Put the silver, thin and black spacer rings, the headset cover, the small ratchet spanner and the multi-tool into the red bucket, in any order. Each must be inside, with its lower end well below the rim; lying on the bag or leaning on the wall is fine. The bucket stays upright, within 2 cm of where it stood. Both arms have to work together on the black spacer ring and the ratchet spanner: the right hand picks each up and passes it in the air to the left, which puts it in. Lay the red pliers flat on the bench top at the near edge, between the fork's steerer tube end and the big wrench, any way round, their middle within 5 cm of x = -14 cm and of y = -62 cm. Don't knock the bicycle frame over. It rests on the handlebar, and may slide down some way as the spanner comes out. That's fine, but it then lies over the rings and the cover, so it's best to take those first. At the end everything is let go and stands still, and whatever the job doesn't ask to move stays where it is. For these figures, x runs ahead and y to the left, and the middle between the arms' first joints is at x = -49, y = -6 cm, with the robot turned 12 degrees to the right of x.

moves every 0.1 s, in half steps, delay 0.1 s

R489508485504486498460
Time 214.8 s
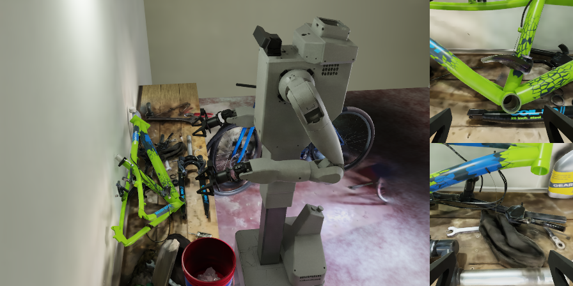C534 R466789707407536493491498600089e624780718 L476789586406533493492498600089e634781606

R479514472510472497460
R469520467515464495460
R465512471514464497460
R465512471514464497475
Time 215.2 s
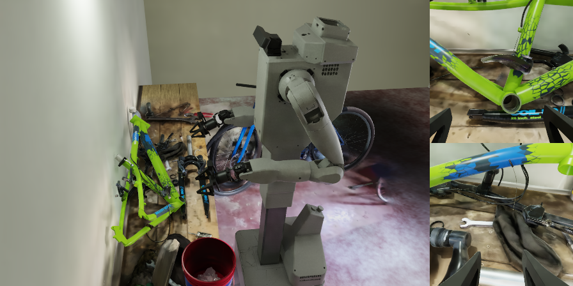C534 R464793701411540477473494596032e619781728 L476789586406533493492498600089e634781606

R465514469514464497491
R465514471514464497500
R462514472514466497500
R462512472514466497500
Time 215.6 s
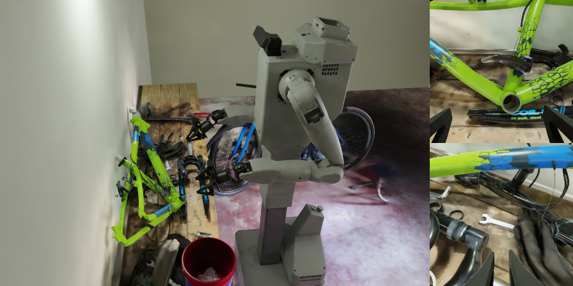C534 R459798692421545458448489585014e606781742 L476789586406533493492498600089e634781606

R463512470514466497500
R462512472514464499500
R460512474514464499500
R460512476514466499500
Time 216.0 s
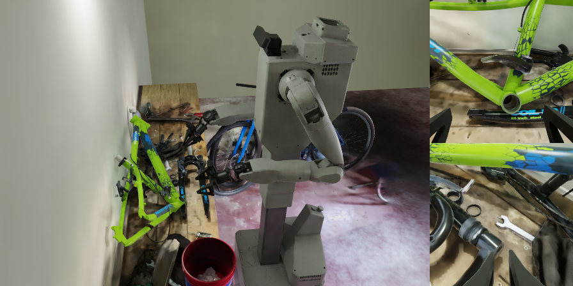C534 R455803684436552443428486568014e591780753 L476789586406533493492498600089e634781606

R456508474514466501500
R456508472514466501500
R456510472514466499500
R456510474514466499500
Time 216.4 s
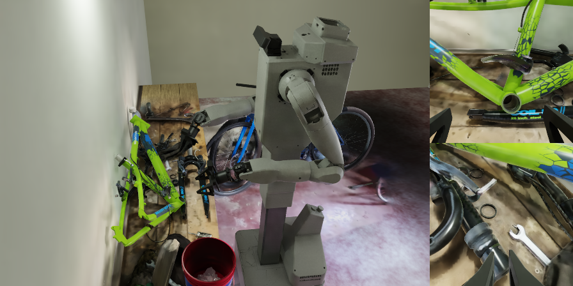C534 R450808677454559434413485546014e574777759 L476789586406533493492498600089e634781606

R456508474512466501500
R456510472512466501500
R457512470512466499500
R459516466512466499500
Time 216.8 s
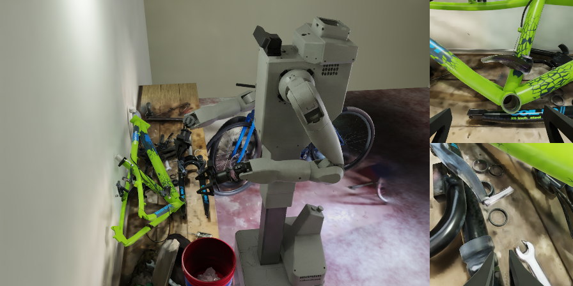C534 R446813670474565429404485522014e556774759 L476789586406533493492498600089e634781606

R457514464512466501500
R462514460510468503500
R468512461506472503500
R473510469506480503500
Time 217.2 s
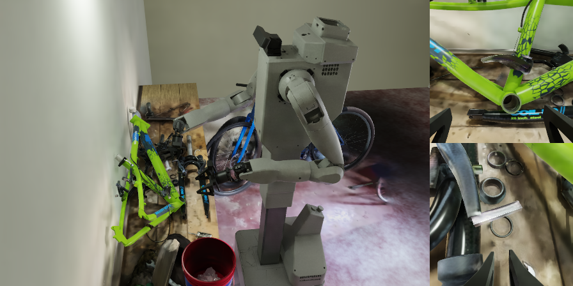C534 R442819663492571430401486497014e541772754 L476789586406533493492498600089e634781606

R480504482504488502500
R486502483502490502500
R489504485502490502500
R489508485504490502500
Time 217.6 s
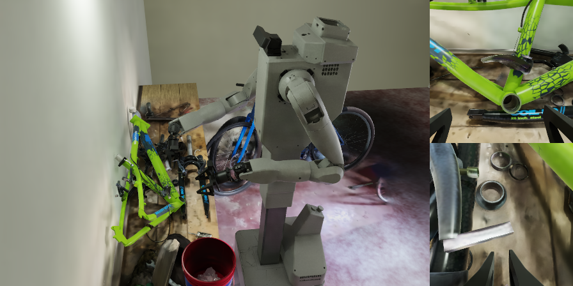C534 R440822660498573431402486488014e535771750 L476789586406533493492498600089e634781606

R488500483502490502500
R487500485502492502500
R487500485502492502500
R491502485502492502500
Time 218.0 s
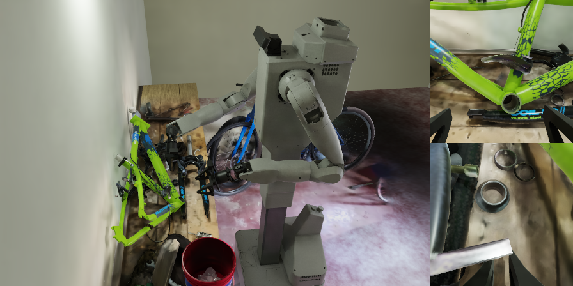C534 R439824657503574432403487482014e532770747 L476789586406533493492498600089e634781606

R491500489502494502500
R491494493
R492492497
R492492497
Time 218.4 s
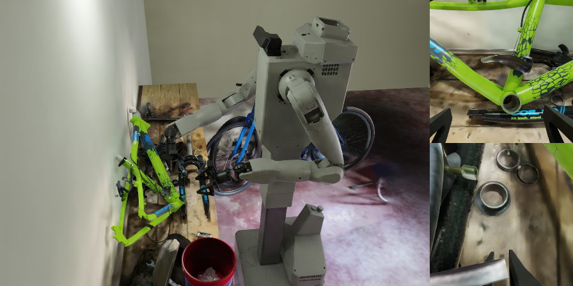C534 R439825656505574433403487479014e530770745 L476789586406533493492498600089e634781606

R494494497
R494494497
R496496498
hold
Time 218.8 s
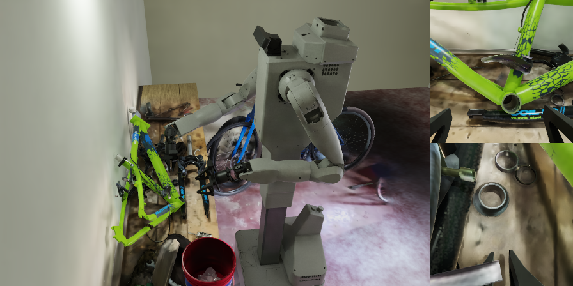C534 R439825655504574433403486478014e530770745 L476789586406533493492498600089e634781606

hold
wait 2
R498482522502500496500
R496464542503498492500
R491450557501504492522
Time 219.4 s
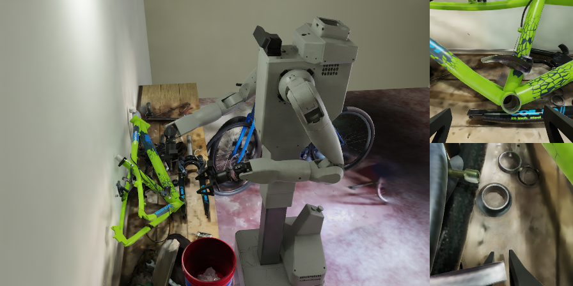C534 R440824656507575434404488476014e530770746 L476789586406533493492498600089e634781606

R484444567499510492522
R498452568495518491513
R510462565491526493500
R522474564489528493500
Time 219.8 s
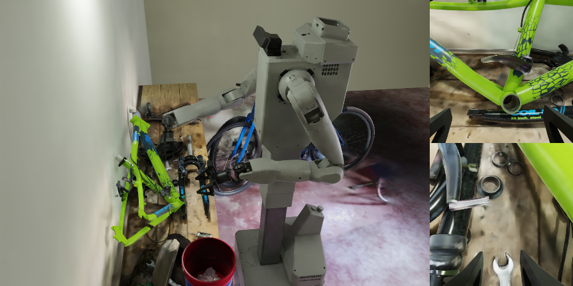C534 R436812668504573432401492485035e531767753 L476789586406533493492498600089e634781606

R526482569491526491500
R524484569491528493500
R520484566490530495500
R519490572490532497500
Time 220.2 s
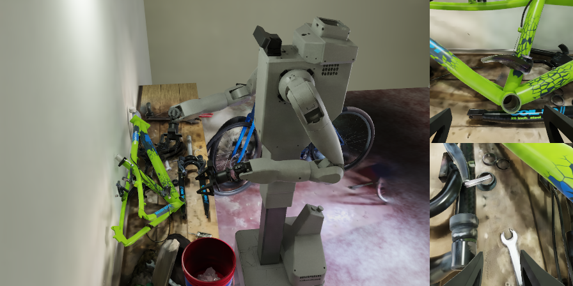C534 R438806680493568427400495505035e542767763 L476789586406533493492498600089e634781606

R521498572490534497500
R523504571490534497500
R526508569492534497500
R524510569492534499500
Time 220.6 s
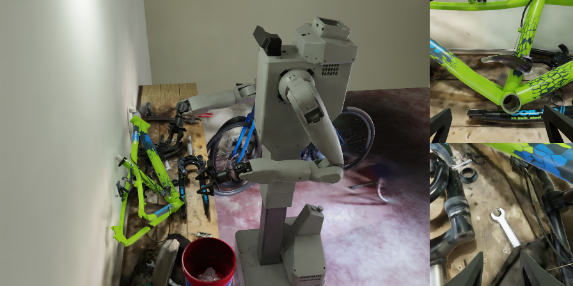C534 R439804695474563427405495529035e556768769 L476789586406533493492498600089e634781606

R524508569490532499500
R524510569490532499500
R522510566490534499500
R520510562490536499500
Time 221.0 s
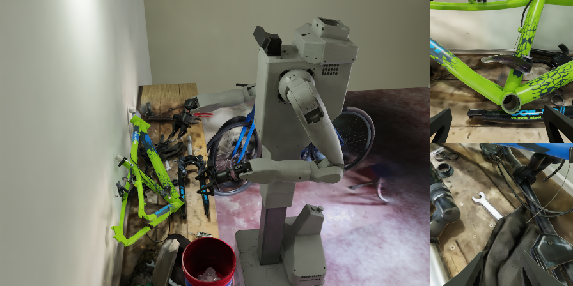C534 R441803710456558432414496551035e571769772 L476789586406533493492498600089e634781606

R520516560488536497500
R519520558488534499500
R517524558490532499500
R513528557492528501500
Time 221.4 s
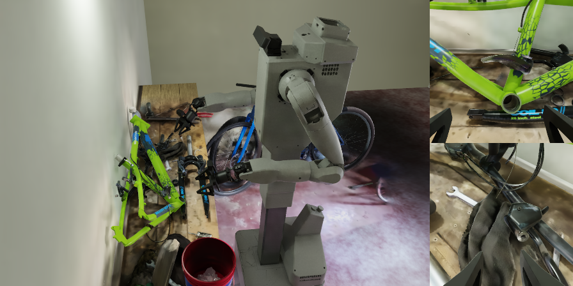C534 R443805724440554441430498571035e583772769 L476789586406533493492498600089e634781606

R508532559494524501500
R505538557496524502500
R504546559496526502500
R505530531496514502500
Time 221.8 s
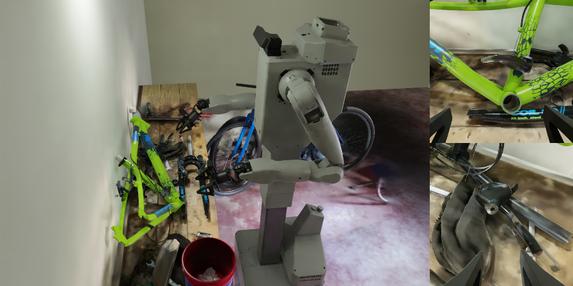C534 R443810736429551452443498582035e590774764 L476789586406533493492498600089e634781606

R504532524496512500500
R497530530496514502500
R495528532496516502500
R498520518496510500500
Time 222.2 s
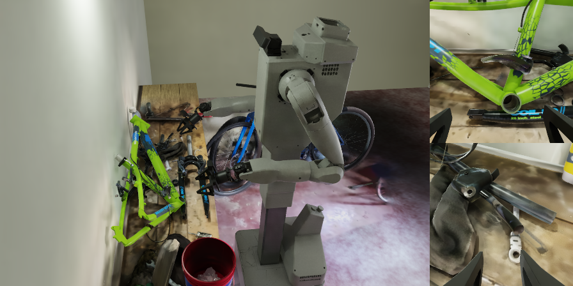C534 R443817742424550458451499587035e592776761 L476789586406533493492498600089e634781606

R497516508
R493516507
R491518507
R491514505
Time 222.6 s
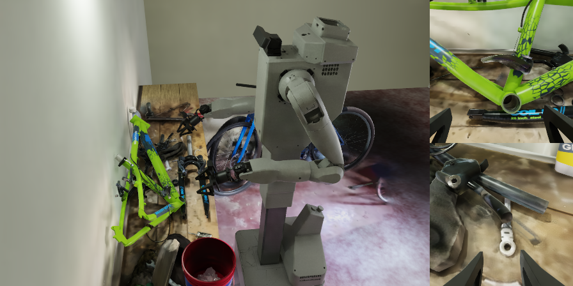C534 R442820745423550460454499589035e592777759 L476789586406533493492498600089e634781606

R494512501
R494514503
R496514504
R496512504
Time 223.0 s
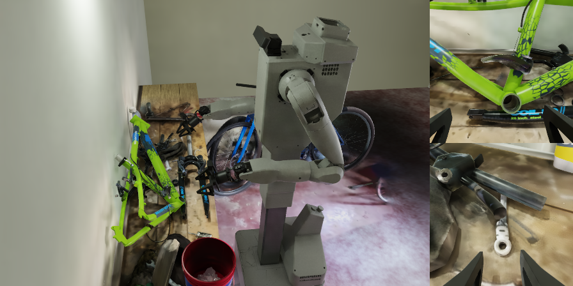C534 R441823746423550460454500589035e590777759 L476789586406533493492498600089e634781606

R496506502
hold
hold
hold
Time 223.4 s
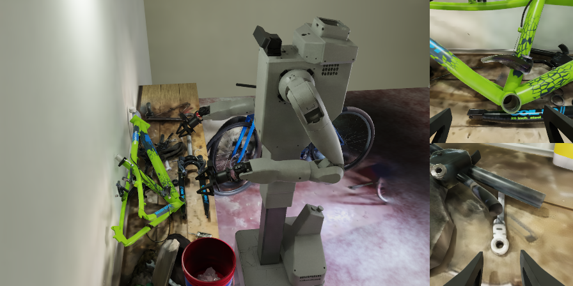C534 R441824747423550460454500589035e589778759 L476789586406533493492498600089e634781605

hold
R489510491 L503512486497510488460
R477520486500504500500 L504524474492518475460
R471524483500506500500 L504526456489522471471
R471522485500506500500 L503522452489522473491
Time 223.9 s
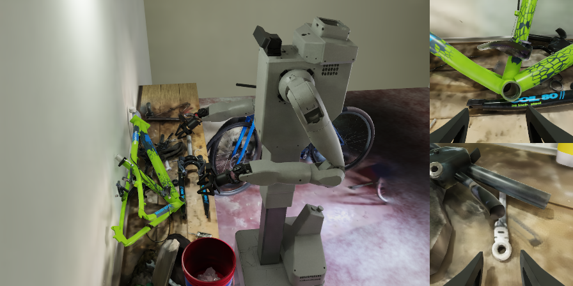C534 R438827745423549461455501589035e587779757 L477793584410544500500500600050e633781598

R479518492 L504526460491524471500
R482516496 L504528460489524471500
R490508501 L502526458489524471500
R496506504 L502526456489522471500
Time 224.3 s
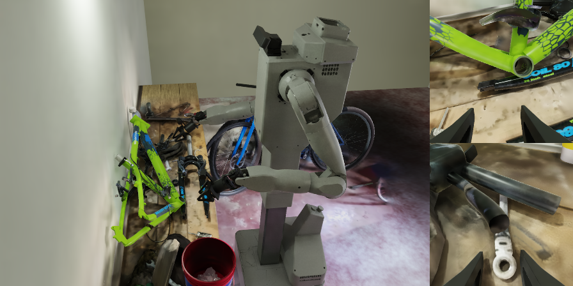C534 R434830743422549462456501590035e583780754 L478798577422562510517505599045e628779577

R500504502502500500473 L504526454489522471500
R502504502502502500473 L505528452489522471500e460456370
R502504504502502500485 L505532450489522471500e456448369
R502504504500502498488 L507538444489522467500e451432361
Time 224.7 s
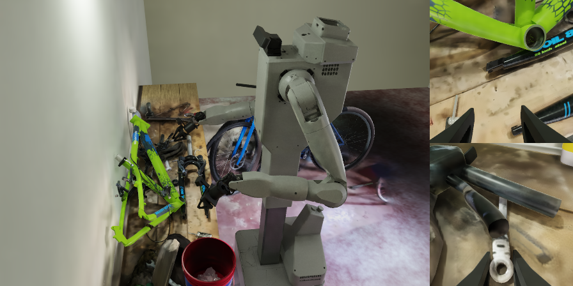C534 R434830742421548462456500590021e583780754 L480804569437576516531506595045e622774556

R513498507500500498488 L508544432491514469500e456430371
R525492512500500498488 L509548423493508471500e460432388
R542494520 L512554413496496480500e480456434
R552494523 L511554409497484488500e500482478
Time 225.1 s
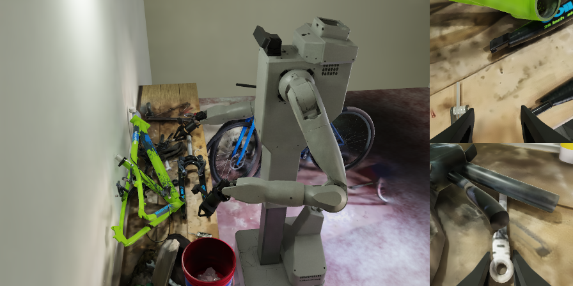C534 R437830743422549462457501590021e585780754 L481811562450585519539502592045e617766540

R558490528 L509548425502476498500
R558484526 L514550453508474503500
R558474524 L514536483508484503500
R558466524 L508520499504494500500e508498501
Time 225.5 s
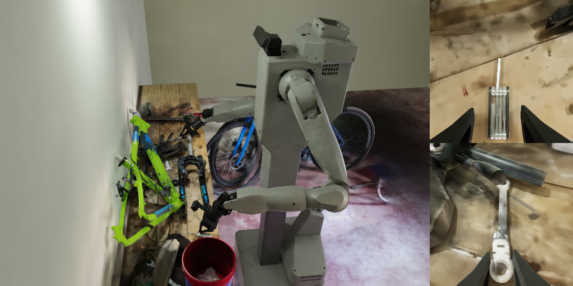C534 R447828749422550463457500590021e595777757 L482819546449585511524501597045e618765540

R558462524 L502504502e500484478
R558464524 L499494494
R558466522 L499494492
R558464522
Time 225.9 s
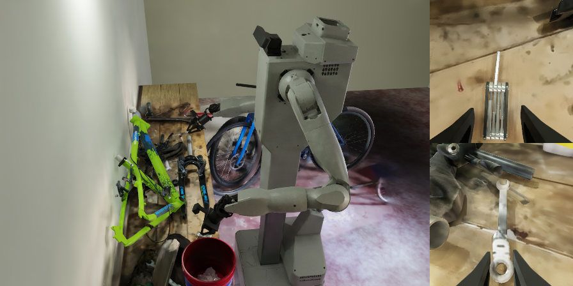C534 R458822754422550463457500590021e606773761 L483821547450586512523500597045e619764539

R538472485506486501490 Le498484478
R515478449514472499490 Le496480474
R495476425518466498490
R485466430518468500490 L499498494
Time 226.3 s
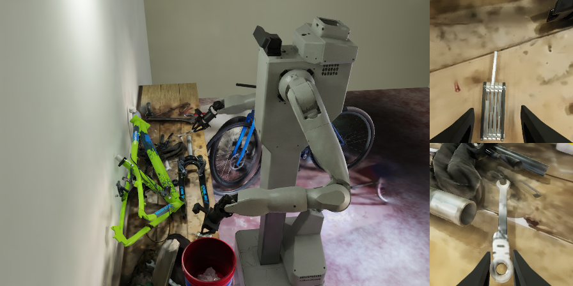C534 R465819750427554457448496585021e611769766 L483821547450586512523500597045e619763537

R478464436518472502490
R476464431516470502490 Le495476471
R477466420514470499490 Le493472465
R482470410513468495490 L501498494
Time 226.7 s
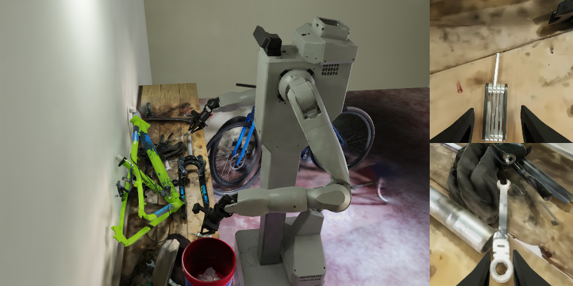C534 R460814740435560453434485573021e603766773 L483822548449585513523499597045e618761535

R477472420516474498490 L497494490
R466464438518478502490 L500502504
R459458444518478504490 L503506508e493474471
R462460438518478502490 L502502504e491468463
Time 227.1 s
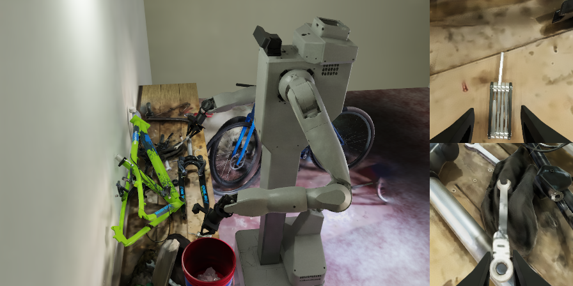C534 R458812723447568449421482559021e592765778 L483821547449585512523500597045e618759532

R464464436518478500490 L501496492
R462462436516478500490 L493492487
R457460440516480502490 L500502504
R459462444516482502490 L505506511e491472471
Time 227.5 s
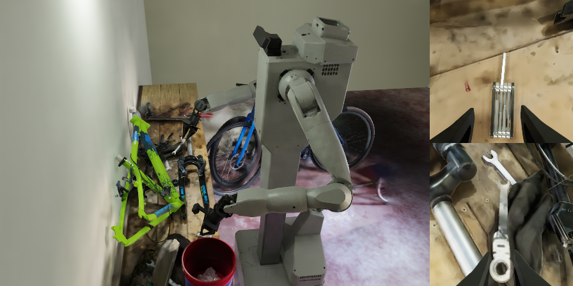C534 R453808710456575451413478544021e577764780 L483821545449586511523501597045e617755528

R469470465510488501490 Le487464463
R469472463510486501490 L501498492
R468478455514484497490 L493492489
R464472436516480496490 L500502504
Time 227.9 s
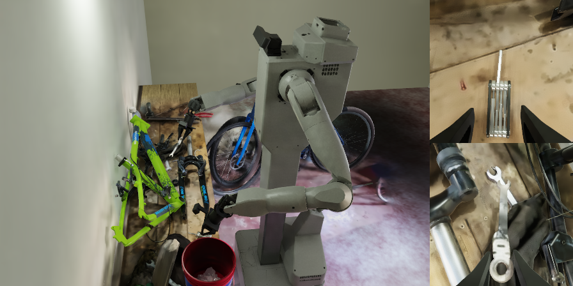C534 R449805702462580453409476533021e564763779 L483821546449586511523501597045e616751524

R456460432516478500490 L505508509e489470471
R451458427518478500490e393490466 L502504504e485462464
R453464425520478498490e387488459 L499496492
R456466417523476494490e382484451 L489488487
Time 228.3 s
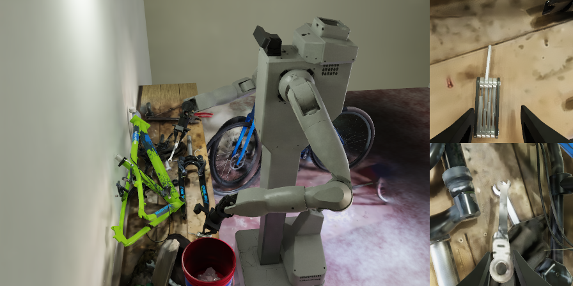C534 R444803691471586458405476518021e550762775 L484822548451586513524499597045e615748522

R456464411523474494490e379482442
R452462409525472494490e374476434 L509510511e486470475
R451460405525470492490e370472425 L506506505e485464468
R455464399529466491490e365466415 L501496492
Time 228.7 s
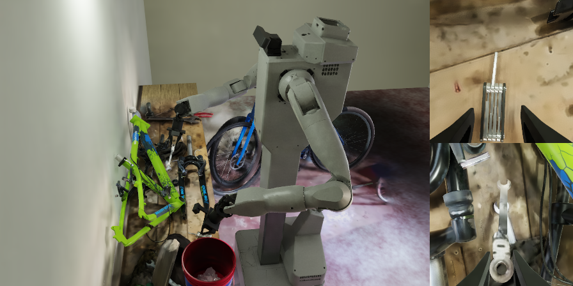C534 R440801680480592465402480504021e534760768 L484823548450586513523499597045e614746520

R460464396531464489490e364460407 L487486487
R468468393533460487490e365452401
R474470395534458485490e369444399 L509510509e488474479
R478472418527468489490e395450420 L508506505e484468474
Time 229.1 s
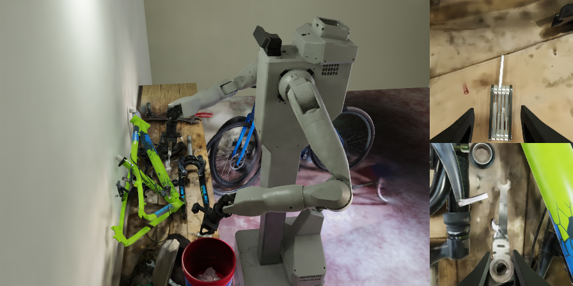C534 R437799668491597476402487486021e519756757 L483821547449585512523500597045e612743517

R483476428525470490490e408448427 L499496494
R488482439523474490490e422452436 L487488489
R493486451517480492490e439458448
R493484465510488497490 L509510507e489478485
